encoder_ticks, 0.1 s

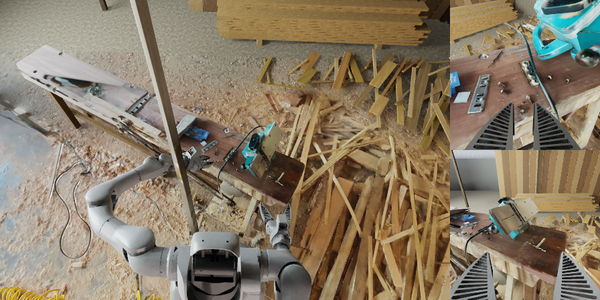R joints -128 4 7 -163 5 -18 5, 332 -262 152, 92 -2 -39, -2 -100 0, 119. L joints -16 59 89 -98 -67 22 -11, 626 61 49, 47 -60 -65, -79 -61 0, 34. Camera -161 -19 1346, 55 0 -83, 2 -100 2
590,2092,2132,195,2099,1849,2109,119,1869,2724,3065,928,1284,2298,1929,34

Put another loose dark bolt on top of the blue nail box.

590,2092,2132,195,2099,1849,2109,119,1873,2714,3067,945,1291,2289,1921,29
